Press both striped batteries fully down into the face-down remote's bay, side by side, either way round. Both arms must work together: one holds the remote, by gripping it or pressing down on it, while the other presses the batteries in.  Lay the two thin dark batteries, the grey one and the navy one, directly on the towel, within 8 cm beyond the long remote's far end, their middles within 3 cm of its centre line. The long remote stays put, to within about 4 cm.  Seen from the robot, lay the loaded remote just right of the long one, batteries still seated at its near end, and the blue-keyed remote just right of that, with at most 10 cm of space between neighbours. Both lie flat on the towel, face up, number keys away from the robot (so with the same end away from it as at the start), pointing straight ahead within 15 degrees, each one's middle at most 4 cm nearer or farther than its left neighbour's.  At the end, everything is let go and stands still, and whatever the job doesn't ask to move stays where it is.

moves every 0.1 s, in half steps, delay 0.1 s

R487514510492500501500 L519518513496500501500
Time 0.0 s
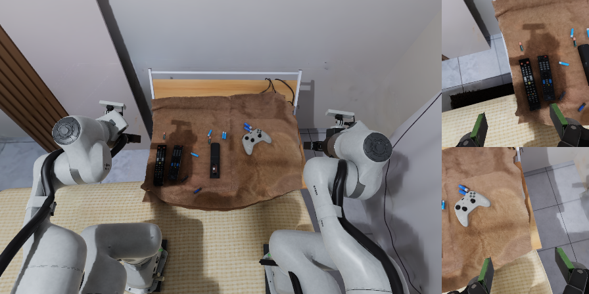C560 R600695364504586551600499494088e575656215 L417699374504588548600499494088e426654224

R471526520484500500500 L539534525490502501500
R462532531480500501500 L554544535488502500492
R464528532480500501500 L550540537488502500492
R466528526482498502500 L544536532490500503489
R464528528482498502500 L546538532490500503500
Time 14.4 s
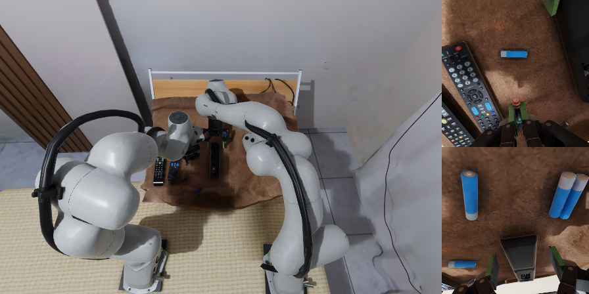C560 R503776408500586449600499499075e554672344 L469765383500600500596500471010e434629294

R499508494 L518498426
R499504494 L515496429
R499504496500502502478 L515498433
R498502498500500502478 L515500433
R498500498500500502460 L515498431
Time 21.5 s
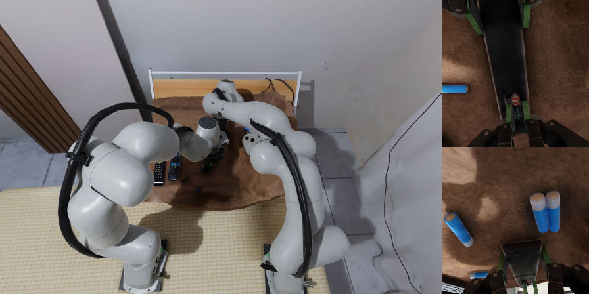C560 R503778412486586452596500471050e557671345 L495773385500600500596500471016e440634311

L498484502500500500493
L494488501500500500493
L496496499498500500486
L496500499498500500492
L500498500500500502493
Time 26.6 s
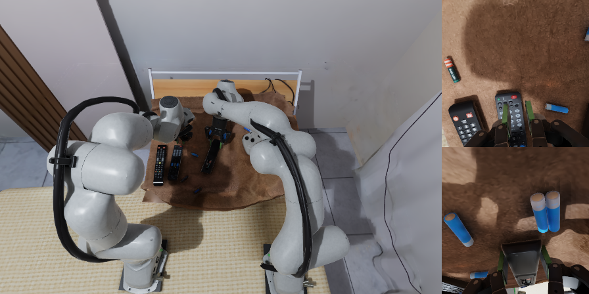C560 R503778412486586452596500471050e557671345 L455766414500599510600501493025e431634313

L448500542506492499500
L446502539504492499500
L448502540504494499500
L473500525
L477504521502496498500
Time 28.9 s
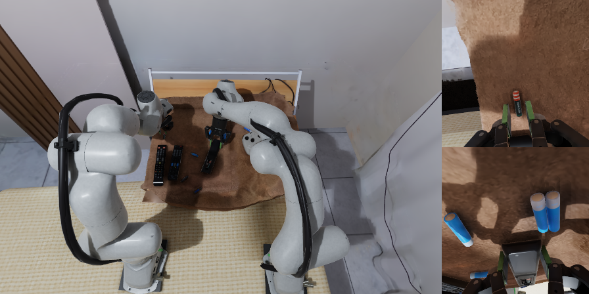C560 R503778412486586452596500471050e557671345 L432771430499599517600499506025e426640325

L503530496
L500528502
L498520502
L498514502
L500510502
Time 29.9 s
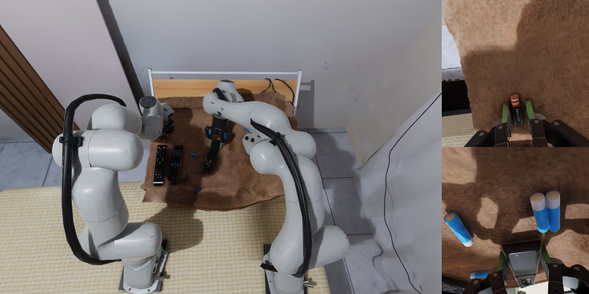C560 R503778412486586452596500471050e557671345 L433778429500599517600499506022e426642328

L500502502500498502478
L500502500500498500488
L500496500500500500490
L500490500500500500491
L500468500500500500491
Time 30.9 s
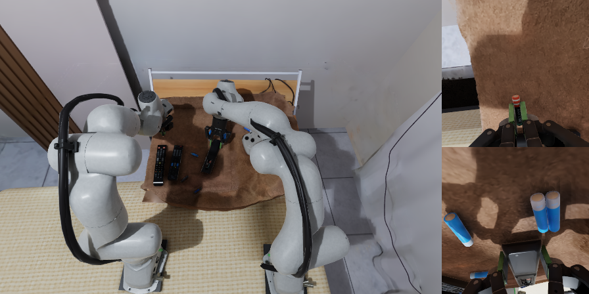C560 R503778412486586452596500471050e557671345 L432771429498599517600500507010e427639324

hold
hold
hold
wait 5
L518482488498504500491
L534466474496508499491
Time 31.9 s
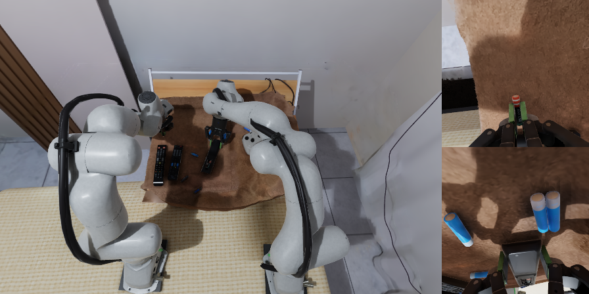C560 R503778412486586452596500471050e557671345 L433771429499599517600500507009e427639323

L547462462494510501491
L546476460496508501491
L549496462496508499491
L552500460496508499491
L554498459496508501491
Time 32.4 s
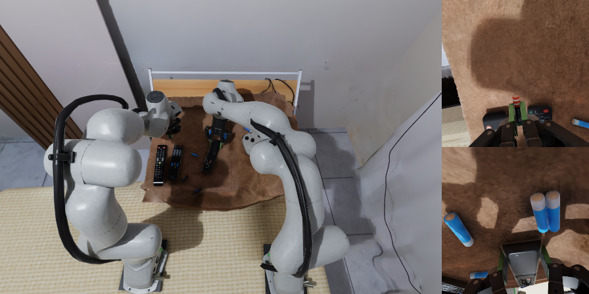C560 R503778412486586452596500471050e557671345 L445765420500599513600500498009e429635315

L554498457496508501491
L552500456496508501491
L552500458496508501491
L554500459496508501491
L554498459496508499491
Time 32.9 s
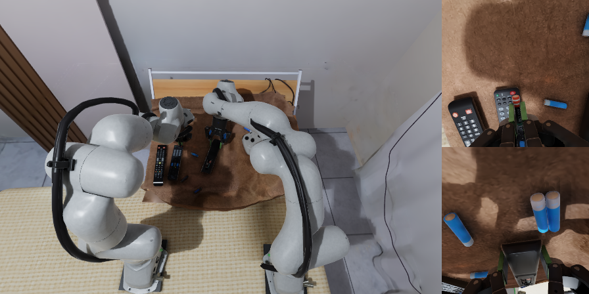C560 R503778412486586452596500471050e557671345 L459765409500600509599501490009e432633310

L552500456496508499491
L552500458496508501491
L556500457496508501491
L554498459496506501491
L552498458496506499491
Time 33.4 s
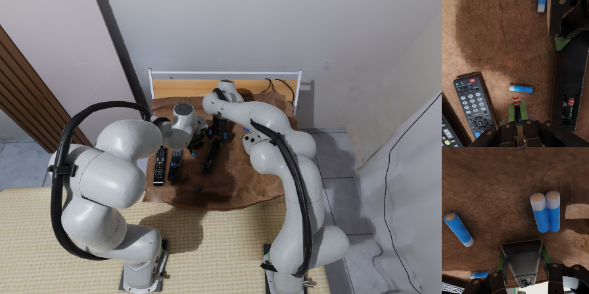C560 R503778412486586452596500471050e557671345 L474765398500600505598501481009e435632306

L552498458496508499491
L531500476
L525504481496504501491
L525508481496504501491
L535508476496506501491
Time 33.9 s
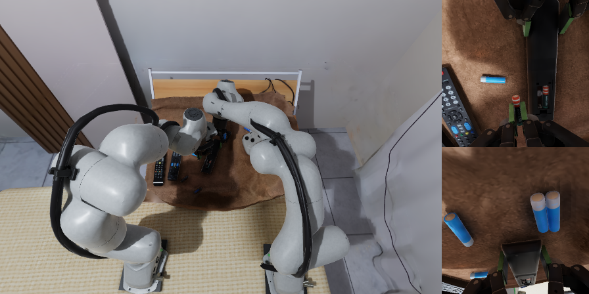C560 R503778412486586452596500471050e557671345 L483765390500600502597500476009e437631304

L528510484
L515512492498502500491
L513514492
L515512494
L513508494500502500491
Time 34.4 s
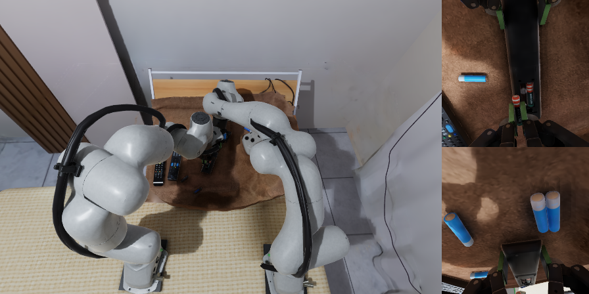C560 R503778412486586452596500471050e557671345 L489768385500600500596500473009e438632305

L511508495
L511510495
L511510495500502500491
L506506497
hold
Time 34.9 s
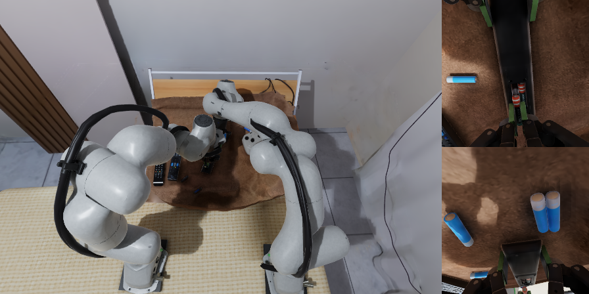C560 R503778412486586452596500471050e557671345 L491770383501600499596499471009e439632306

hold
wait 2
L501504508
L502508512
L502508512
L503510510
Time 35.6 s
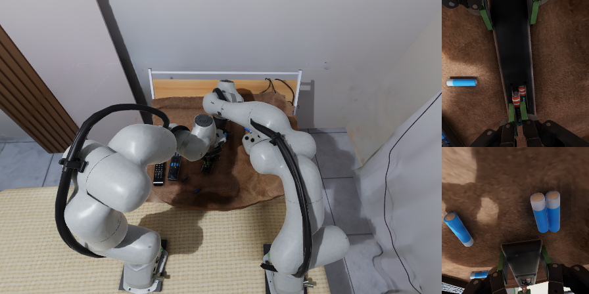C560 R503778412486586452596500471050e557671345 L492771385501600500596499471009e439633308

L503508510
L503508508
L501508504
L500506500
L500506500
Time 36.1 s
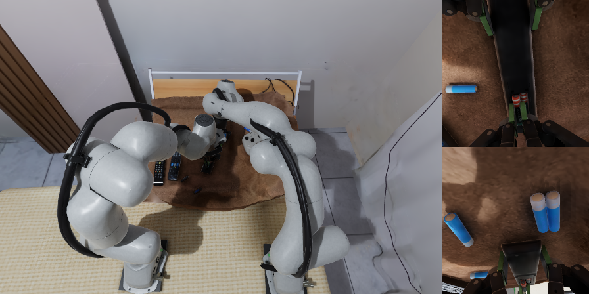C560 R503778412486586452596500471050e557671345 L492772386501600499596499471009e440634310

L502508500
L502508502
L500506502
L500506502
L500506502
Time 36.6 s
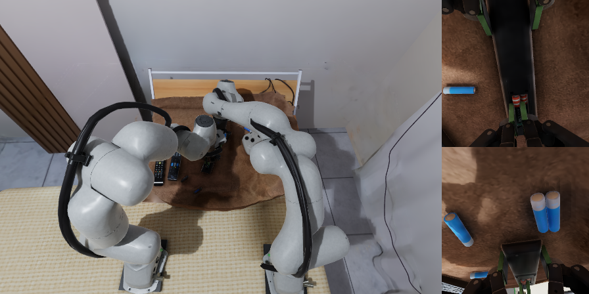C560 R503778412485586452596500471050e557671345 L492774386501600500596499471009e440634311

L500508502
L500500500
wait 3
L502500502
L501500506
L501500506
hold
L500500502500500500514
L500500500500500500507
L500500500500500500507
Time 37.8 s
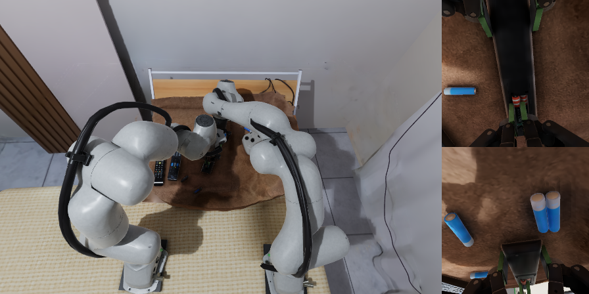C560 R503778413485586452596500471050e557671345 L492773387501600500596499471014e440634311

hold
L502492500
L500486500
L501484494500500500493
L502488488500500500493
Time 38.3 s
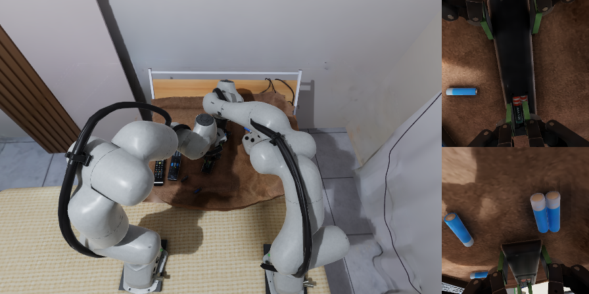C560 R503778413485586452596500471050e557671345 L492772387500600500596500471015e440634311

L504494488500500500485
L501498494498500500491
L500498498498500500493
hold
hold
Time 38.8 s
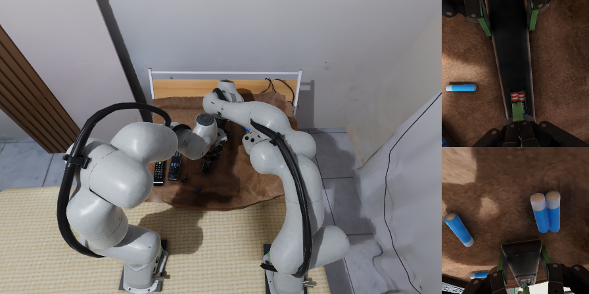C560 R503778413485586452596500471050e557671345 L493771386500600500596500471000e440634309

hold
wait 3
L499504496
L497508494
L499508496
L500506500
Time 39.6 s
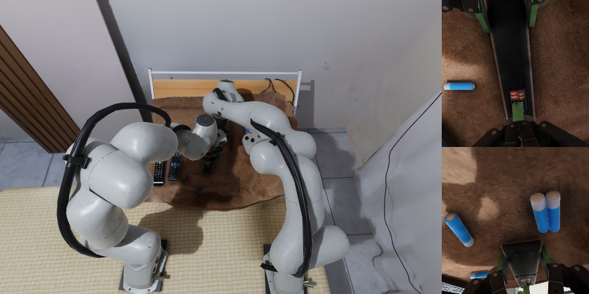C560 R503778413485586452596500471050e557671345 L492772385500600499596499471000e440634310

L500506500
L500508500
L500508502
L500508502
L500510502
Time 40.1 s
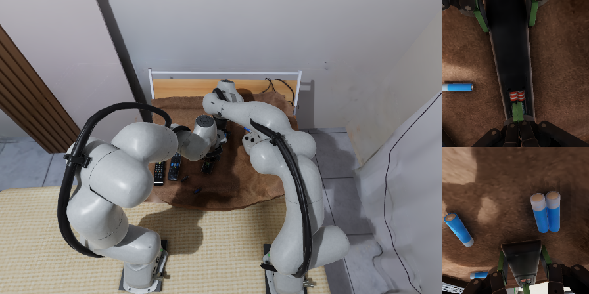C560 R503778413485586452596500471050e557671345 L492773385501600499596499470000e440634310

L500512502
L500514502
L500514502
L500514502
L500512502
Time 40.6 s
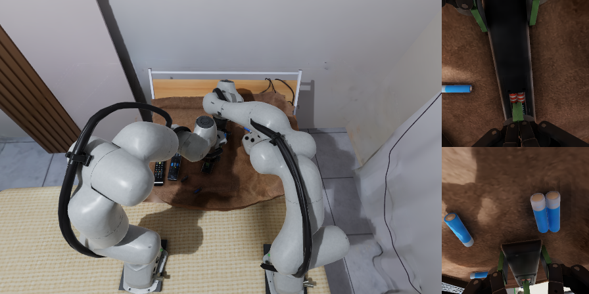C560 R503778413485586452596500471050e557671345 L493774385501600499596499470000e440634311

L500514502
L500516502
L500518502
L500500500
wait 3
L500480500
L500458500
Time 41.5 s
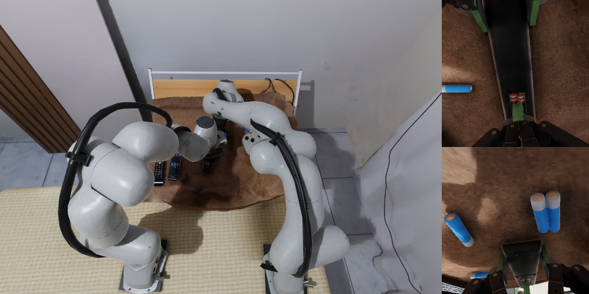C560 R503778413485586452596500471050e557671345 L493774385501600499596499471000e440634310

L490454472500514502525
L483468445500526502525
L480492437500530500523
L481496447500530498513
L482496449500528498500
